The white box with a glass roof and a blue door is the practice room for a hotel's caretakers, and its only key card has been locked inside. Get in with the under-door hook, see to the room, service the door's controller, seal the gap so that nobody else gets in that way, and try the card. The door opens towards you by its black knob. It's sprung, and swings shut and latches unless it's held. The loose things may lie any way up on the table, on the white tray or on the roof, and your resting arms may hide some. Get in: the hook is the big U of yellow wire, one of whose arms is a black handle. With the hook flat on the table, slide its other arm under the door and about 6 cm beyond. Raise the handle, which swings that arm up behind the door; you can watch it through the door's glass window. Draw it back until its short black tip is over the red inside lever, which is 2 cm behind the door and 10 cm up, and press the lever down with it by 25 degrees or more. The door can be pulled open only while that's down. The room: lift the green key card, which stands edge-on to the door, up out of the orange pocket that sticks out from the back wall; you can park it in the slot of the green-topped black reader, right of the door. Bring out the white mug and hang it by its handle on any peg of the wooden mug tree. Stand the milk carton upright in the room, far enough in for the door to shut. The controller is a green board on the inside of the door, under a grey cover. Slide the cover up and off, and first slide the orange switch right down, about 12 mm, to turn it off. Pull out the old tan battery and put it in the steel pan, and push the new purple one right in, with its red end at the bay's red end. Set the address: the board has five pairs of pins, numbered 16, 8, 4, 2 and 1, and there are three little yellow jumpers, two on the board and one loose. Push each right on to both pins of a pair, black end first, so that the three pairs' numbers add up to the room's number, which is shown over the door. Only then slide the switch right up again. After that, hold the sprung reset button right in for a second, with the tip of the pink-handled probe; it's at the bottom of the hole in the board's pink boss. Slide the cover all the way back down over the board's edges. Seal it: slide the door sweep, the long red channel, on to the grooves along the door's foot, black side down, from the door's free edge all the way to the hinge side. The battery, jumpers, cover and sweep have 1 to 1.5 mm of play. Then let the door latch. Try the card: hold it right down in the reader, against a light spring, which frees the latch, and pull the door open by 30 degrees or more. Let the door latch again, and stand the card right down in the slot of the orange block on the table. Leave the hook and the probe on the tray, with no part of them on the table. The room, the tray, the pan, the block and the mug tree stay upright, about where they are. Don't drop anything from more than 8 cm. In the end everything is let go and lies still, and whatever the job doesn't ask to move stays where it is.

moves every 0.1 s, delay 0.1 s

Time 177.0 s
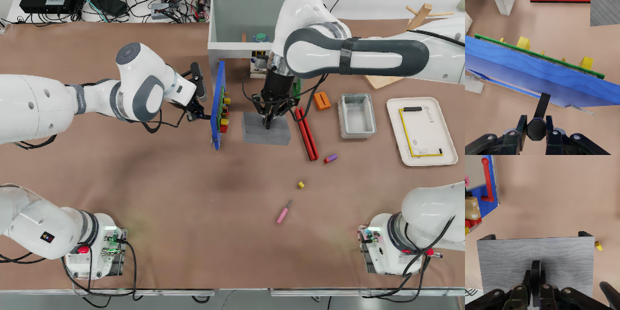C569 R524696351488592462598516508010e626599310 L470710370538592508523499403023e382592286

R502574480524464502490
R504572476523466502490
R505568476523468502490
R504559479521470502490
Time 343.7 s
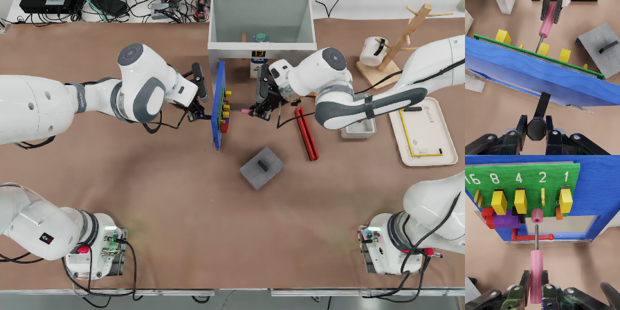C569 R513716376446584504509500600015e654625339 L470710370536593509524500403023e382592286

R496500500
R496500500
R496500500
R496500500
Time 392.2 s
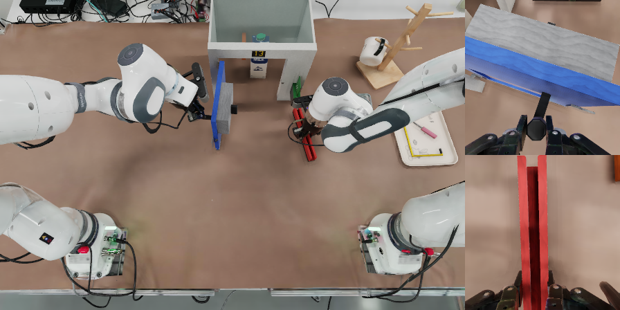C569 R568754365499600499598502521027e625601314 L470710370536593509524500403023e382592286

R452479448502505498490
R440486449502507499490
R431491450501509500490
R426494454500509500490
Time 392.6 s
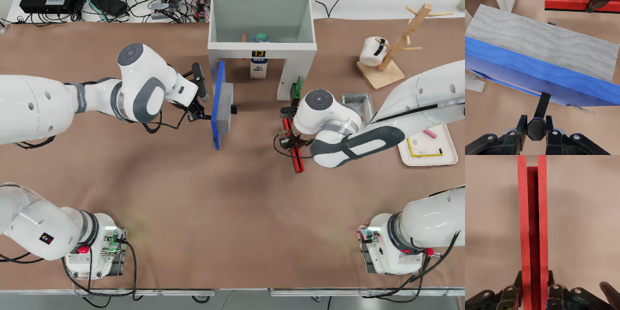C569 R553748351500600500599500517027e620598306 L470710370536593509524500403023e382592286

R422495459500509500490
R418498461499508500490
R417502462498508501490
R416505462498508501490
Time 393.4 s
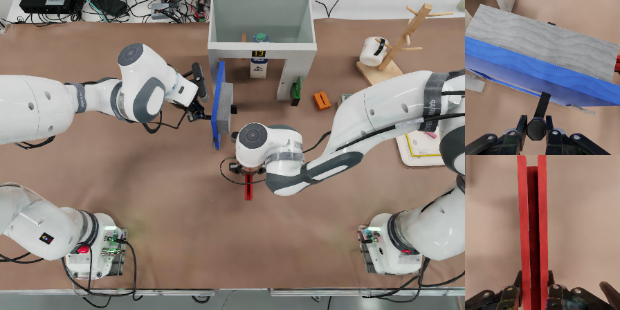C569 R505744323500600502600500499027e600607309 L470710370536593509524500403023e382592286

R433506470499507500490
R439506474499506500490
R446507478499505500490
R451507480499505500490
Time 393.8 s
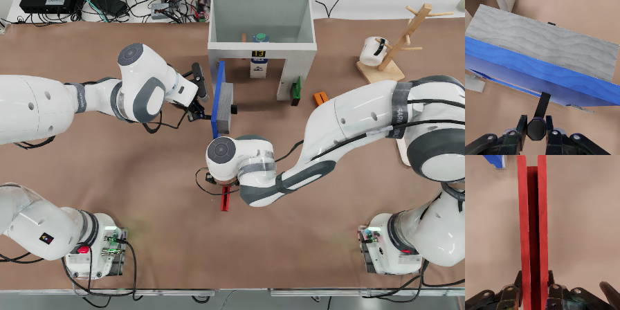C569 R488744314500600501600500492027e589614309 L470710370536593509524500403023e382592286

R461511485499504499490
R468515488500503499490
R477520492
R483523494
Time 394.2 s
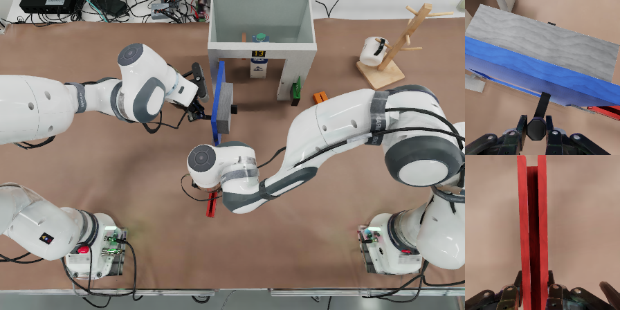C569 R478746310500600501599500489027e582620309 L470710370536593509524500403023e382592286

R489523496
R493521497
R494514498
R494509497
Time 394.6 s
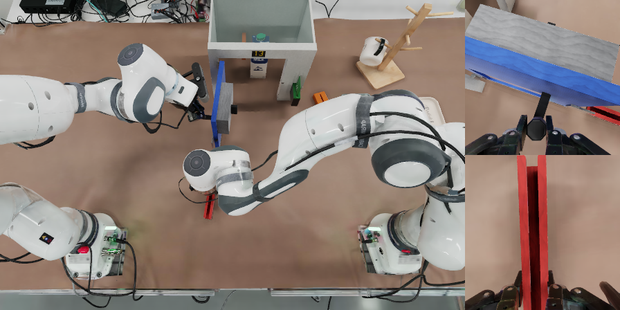C569 R478751310502600501599499489027e579624310 L470710370536593509524500403023e382592286

R493505497
R493503497e498505504
R493503496
R494504495
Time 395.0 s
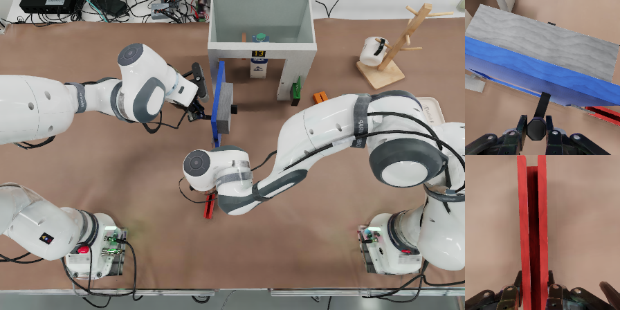C569 R477752311502600502599499489027e579624310 L470710370536593509524500403023e382592286

R494504494
R495504494
R495504494
R495504494
R495504494
R495504494
R495503495
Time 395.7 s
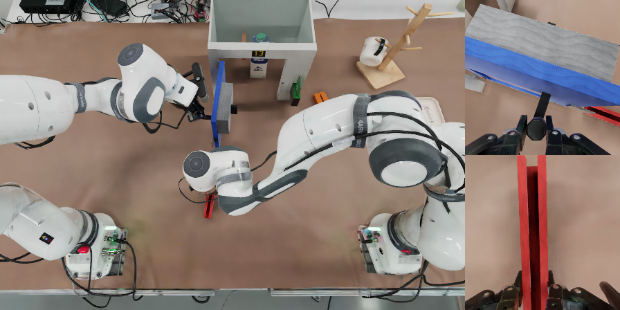C569 R477752310502600502599499489027e578625310 L470710370536593509524500403023e382592286

R496502496
R497501499
hold
hold
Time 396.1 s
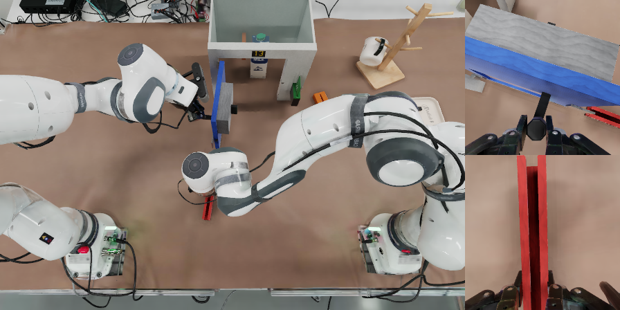C569 R476753309501600502599499489027e578626311 L470710370536593509524500403023e382592286

hold
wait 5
R500508499
R500515499
R500516499
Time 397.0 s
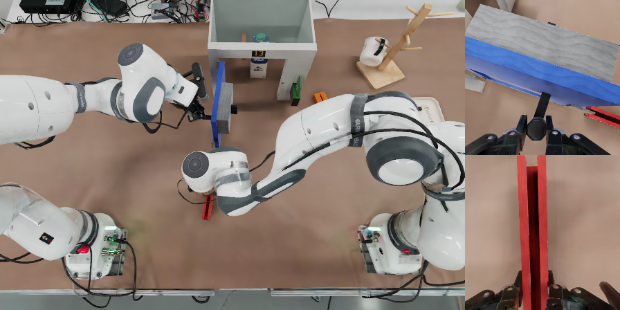C569 R476753309501600501599499489027e578626311 L470710370536593509524500403023e382592286

R500515500
R499511501
R499508503
R498506504
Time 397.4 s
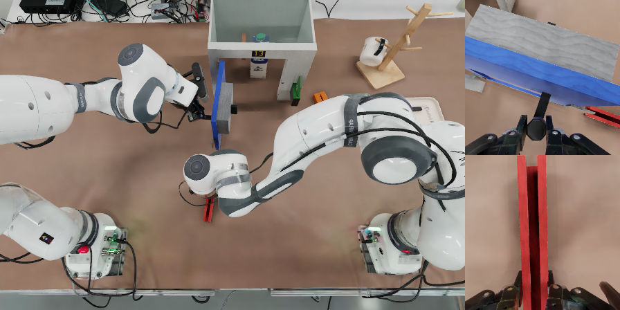C569 R476757308501600500599499489027e577628312 L470710370536593509524500403023e382592286

R498506504
R498505504
R498504503
R498503503501501501521
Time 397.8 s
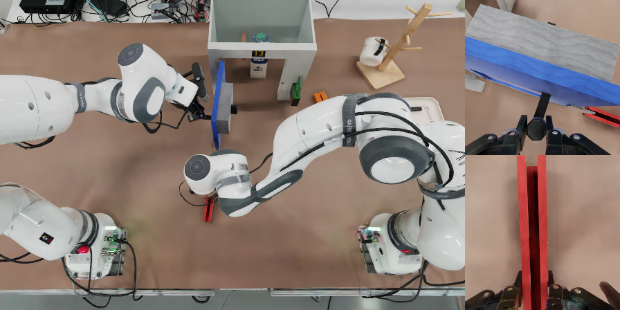C569 R476758308501600500599499489027e576629312 L470710370536593509524500403023e382592286

R498503503501501501521
R499503503501500500521
R500503502501500500514
R500502501
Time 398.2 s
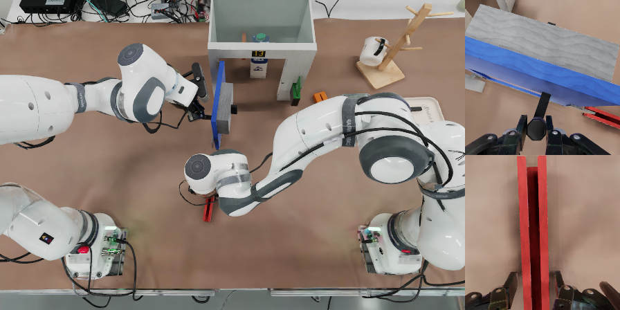C569 R476758309500600500599500488047e576629312 L470710370536593509524500403023e382592286

R500502501
R500502501
R500502501
hold
hold
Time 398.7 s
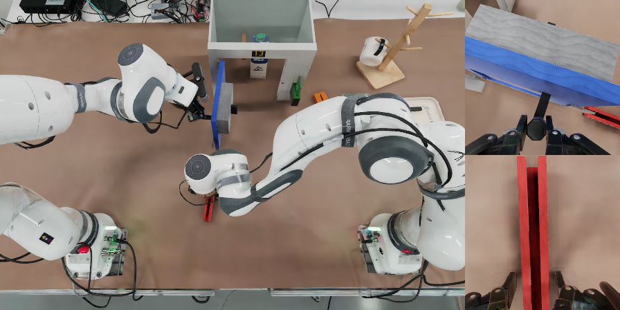C569 R476759309500600501599500488048e576629312 L470710370536593509524500403023e382592286

hold
hold
R500491501
R500484501
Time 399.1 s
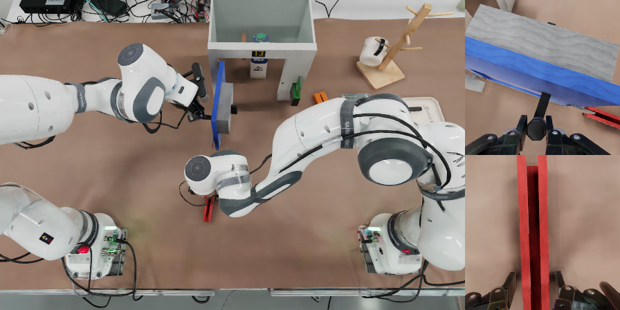C569 R476759309500600501599500489048e576629312 L470710370536593509524500403023e382592286

R501471499501500500513
R502460496502500499513
R504454482512500497512
R506451469521501495500
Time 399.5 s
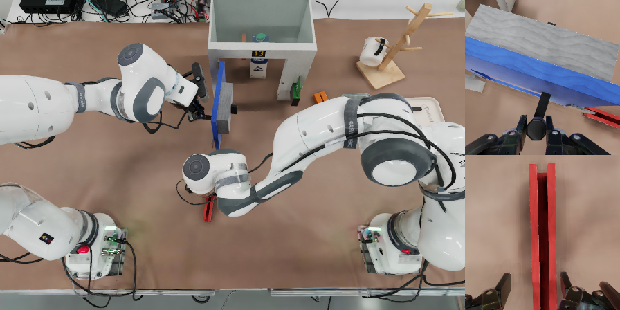C569 R473753309499600504599502489061e576626308 L470710370536593509524500403023e382592286

R506458458529500494500
R505464453533500494500
R504474457534500495500
R502482464533500496500
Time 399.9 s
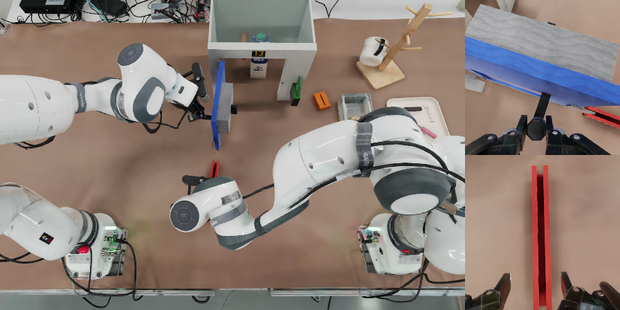C569 R473743296503596529599500489061e574622295 L470710370536593509524500403023e382592286

R500490471530501496500
R498496475528501496500
R496505477526501495500
R494512477525501495500
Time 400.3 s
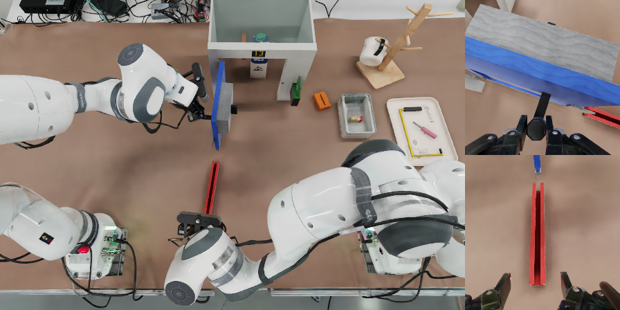C569 R474738284505581558599502490061e569625279 L470710370536593509524500403023e382592286

R494515478523502495500
R494516479521502496500
R495515485518502496500
R496513490515502497500
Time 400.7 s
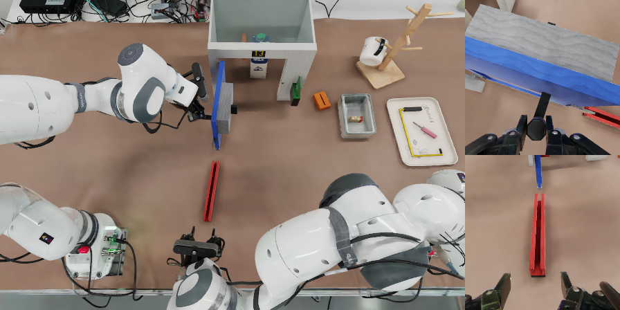C569 R472742276507565575599501490061e562636266 L470710370536593509524500403023e382592286

R497511494513502497500
R498510496512502497500
R500510503509502497500
R502511508507502497500
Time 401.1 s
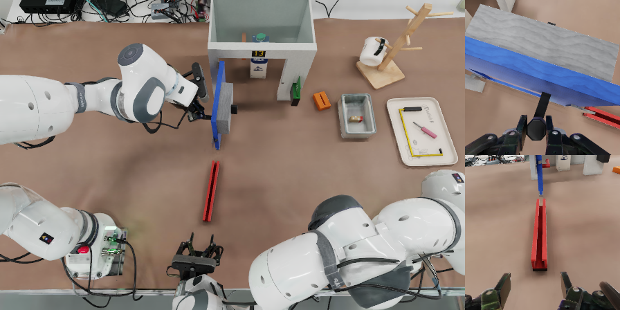C569 R471745272507555583599502490061e559647258 L470710370536593509524500403023e382592286

R503512515505502497500
R504511519503502497500
R505509519502502497500
R505508517501501497500
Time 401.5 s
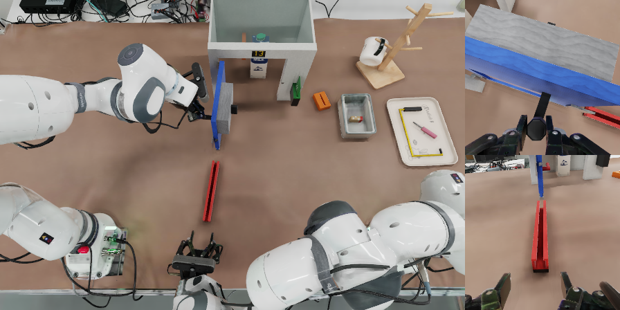C569 R471749275508550586599502489061e558652256 L470710370536593509524500403023e382592286

R505506512
R504505509
R504504506
R504503504
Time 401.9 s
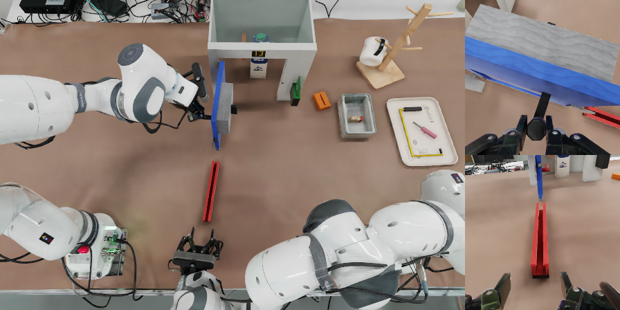C569 R471750278509549586599502489061e558652257 L470710370536593509524500403023e382592286

R504504504
R504504504
R504504504
R504504504
R504504504
R504503504
R504503503
R503501501
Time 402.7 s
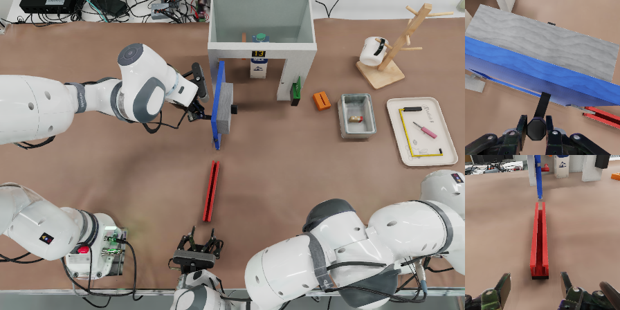C569 R471750279510549586599501488061e557653257 L470710370536593509524500403023e382592286

R503501500
R503500499
R503500499
R503500499
R503500499
R503500499
R503500499
R502499499
hold
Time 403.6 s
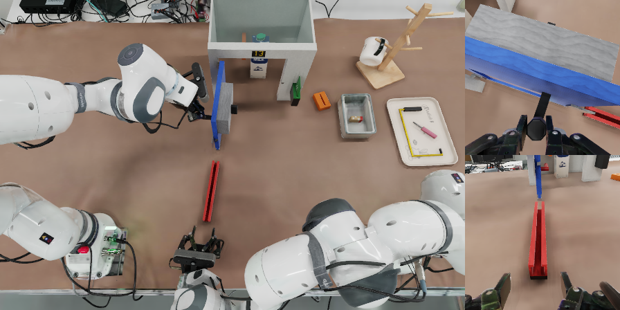C569 R472751279510549586599500488061e557653258 L470710370536593509524500403023e382592286

R501498500
R500498501
R500498501
R501501507
R501504512
R502508519
R502509523
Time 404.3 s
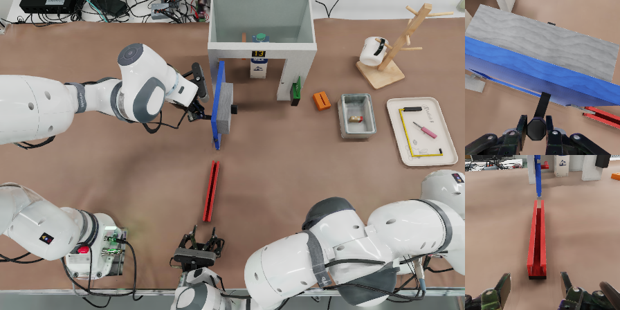C569 R472752280510550586599499489061e557653259 L470710370536593509524500403023e382592286

R502509522
R502507520
R501505517
R501503515
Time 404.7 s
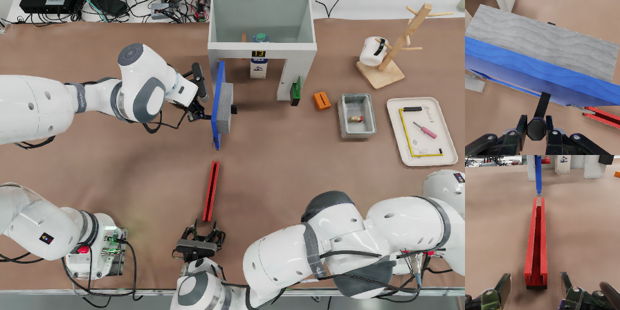C569 R473756287511551585599498489061e556653262 L470710370536593509524500403023e382592286

R501502513
R501502512
R500500509
R500498506501500503500
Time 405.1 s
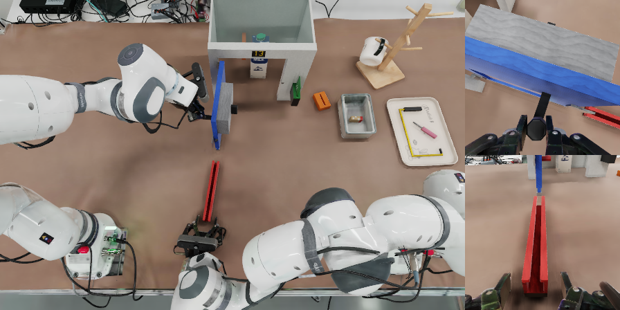C569 R474758290511551585599497489061e556653264 L470710370536593509524500403023e382592286

R499496504501501503500
R500496503502501503500
R500495503502501503500
R500495503502501503500
R500495503502501503500
R500495503502501503500
R500495503502501503500
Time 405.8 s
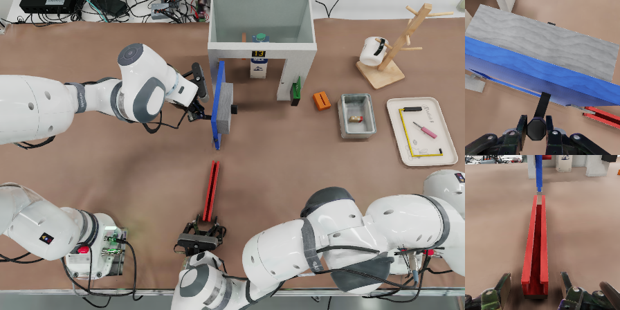C569 R474758290511551585599498489061e556653264 L470710370536593509524500403023e382592286

R500495502
R500495501
R500496500
R500497499
